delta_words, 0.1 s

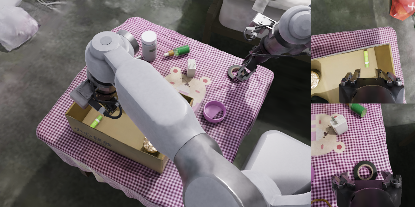R 272 856 629, -29 94 18, 53 0 85, 86. L -155 772 440, -23 96 15, -75 -27 60, 38. Camera 869, 0 86 51, 100 0 0

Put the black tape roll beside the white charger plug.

R right 0 open 1 L left 6 down 1 near 5 ccw 2 open 1
